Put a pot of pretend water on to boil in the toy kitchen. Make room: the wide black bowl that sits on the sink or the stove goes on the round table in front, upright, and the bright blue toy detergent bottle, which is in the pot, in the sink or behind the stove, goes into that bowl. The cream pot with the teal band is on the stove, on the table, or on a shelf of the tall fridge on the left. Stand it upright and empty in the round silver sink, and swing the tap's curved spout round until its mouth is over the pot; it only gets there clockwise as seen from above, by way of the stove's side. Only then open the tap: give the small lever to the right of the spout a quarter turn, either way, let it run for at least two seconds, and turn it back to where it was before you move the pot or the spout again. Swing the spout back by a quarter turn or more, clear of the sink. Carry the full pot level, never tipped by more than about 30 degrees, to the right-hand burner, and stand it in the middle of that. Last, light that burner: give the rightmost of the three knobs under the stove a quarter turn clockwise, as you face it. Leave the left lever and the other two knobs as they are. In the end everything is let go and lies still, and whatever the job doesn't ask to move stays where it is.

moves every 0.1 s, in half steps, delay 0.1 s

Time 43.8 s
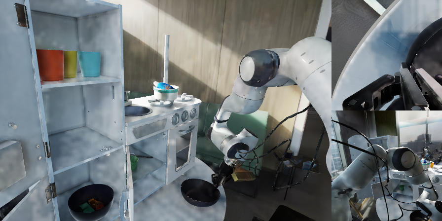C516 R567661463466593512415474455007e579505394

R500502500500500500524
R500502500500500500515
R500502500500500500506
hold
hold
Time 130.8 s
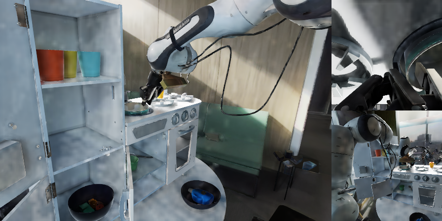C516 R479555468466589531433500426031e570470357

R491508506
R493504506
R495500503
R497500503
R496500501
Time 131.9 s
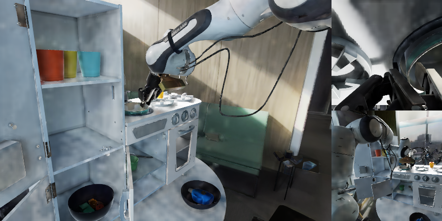C516 R477556469465588531433500426031e569471358

hold
R502500500500500500469
R502500500500500500469
R502500500500500500473
R502500500500500500482
R502500500500500500492
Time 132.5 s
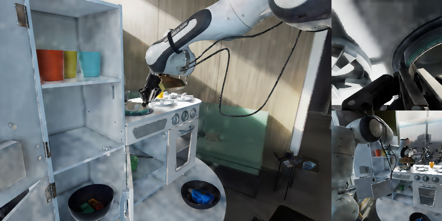C516 R477556469465588531433500426006e569471358

R502500500500500500494
R502500500500500500494
R502500500500500500494
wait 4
R502476500
R502452500
R502426500
R502408498
R503400493
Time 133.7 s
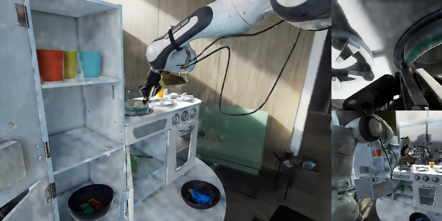C516 R477551470464588533433500426006e570470357

R505400493
R505430493
R505458495
R505482495497502495494
R503494497497502495494
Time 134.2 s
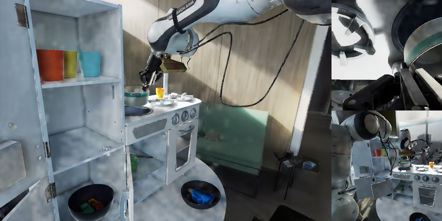C516 R477538469463587532434500425006e572468354

R503496497497502495494
R503496497497502495494
R502494500
R500494502
hold
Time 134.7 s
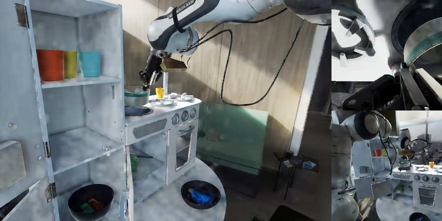C516 R477538469465588531434500425006e572468354

hold
hold
R498504500
R496504501
hold
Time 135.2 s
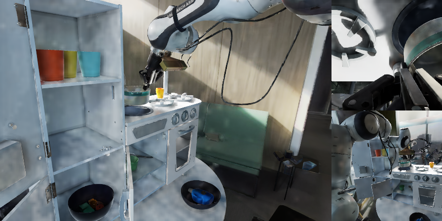C516 R478537469466589531433500426006e572468354

hold
hold
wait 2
R524490517500504502494
R547482535500508502494
R551482538500508502494
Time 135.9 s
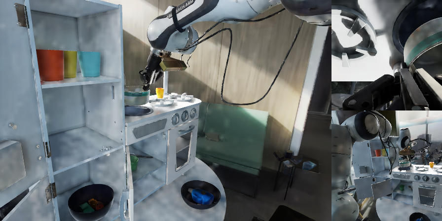C516 R478537470466589532432500426006e572468355

R562478542500508502494
R567476543498508500494
R573472545498508500494
R558476532496506501494
R559476534497504503494
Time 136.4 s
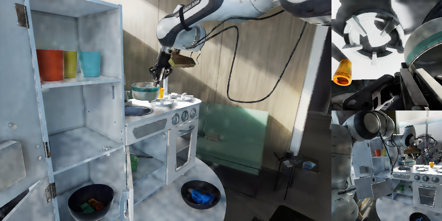C516 R490533480469588535427502432006e574468356

R561476536497504503494
R567474545498504502494
R555478535
R552482540497502503494
R551486546497504505494
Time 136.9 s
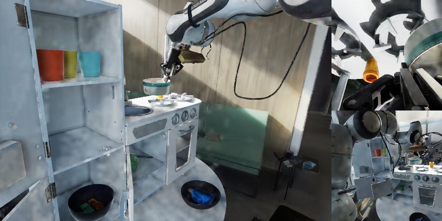C516 R503529489472588538422503437006e576468358

R558488557497504505494
R545492547
R545496554497502505494
R544498560497502505494
R550498569499504504494
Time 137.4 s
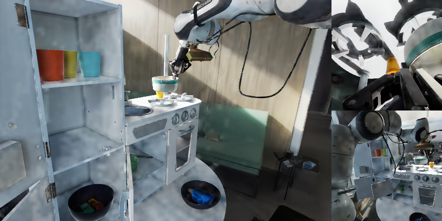C516 R513527497474588539419502441006e577470361

R539500557
R538504561499502504494
R537508566497502505494
R543508576497504505494
R535506564
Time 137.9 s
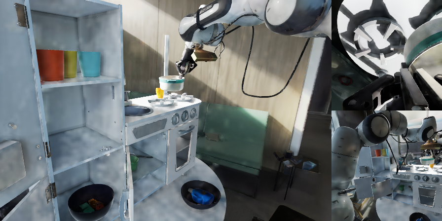C516 R522527508477589540416502446006e577474368

R536508570499502504494
R535510574499502504494
R540510581499504504494
R532510569
R532512569499502506494
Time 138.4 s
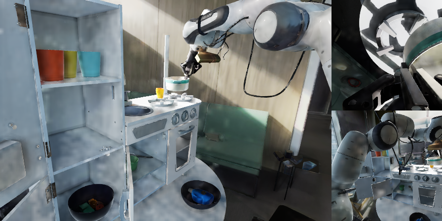C516 R531530521480589541413503451006e577483378

R529514565499502506494
R528512561499502506494
R525512558499502506494
R516508544500500508494
R506514529500500508494
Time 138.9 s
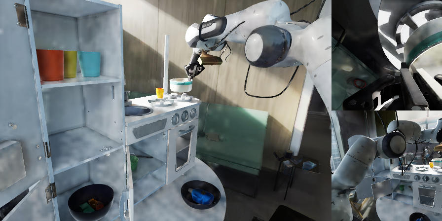C516 R536532529482589542411503454006e577491385

R501516516500498508494
R500518508499498506494
R499518506500498508494
R499512506500498508494
R499514506502498508494
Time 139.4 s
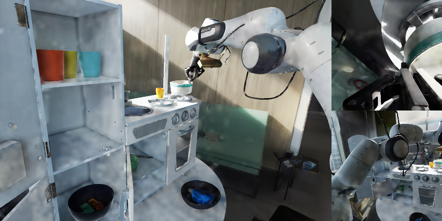C516 R537536532482589541411503454006e577495388

R501516506502498508494
R501516506502498508494
R501516504502498508494
R500510502502498508494
R500508500502498508494
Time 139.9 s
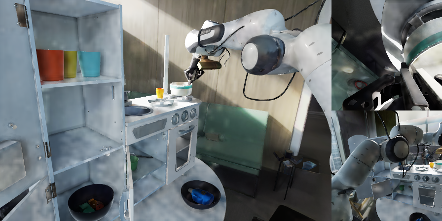C516 R537538532482589541411503454006e577496389

R502506500500498508494
R502506500500498508494
R502506498500498508494
R502506498500498508494
R504506499501496506494
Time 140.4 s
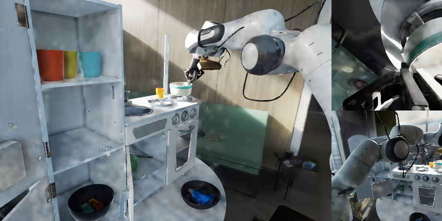C516 R537538533480589542411501455006e577496389

R503502497
R503500495
R501500494
R501500494
R499500494
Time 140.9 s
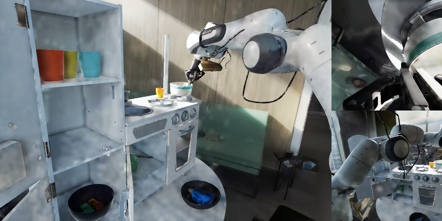C516 R537539533478588542412500453006e577495388

hold
hold
hold
hold
hold
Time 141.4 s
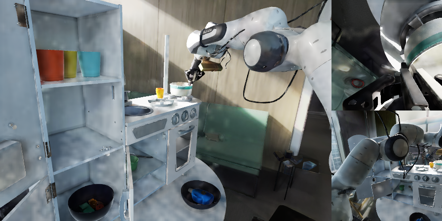C516 R537539532478588541412500453006e578494388

R500498502500502500520
R500498502500502500520
R500498502500502500519
R500498502500502500510
hold
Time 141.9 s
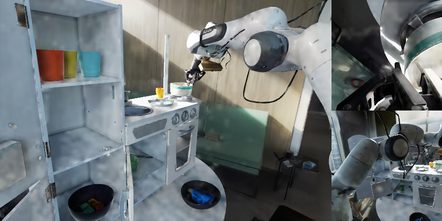C516 R537539532478588541412500453025e578494388

hold
hold
hold
hold
hold
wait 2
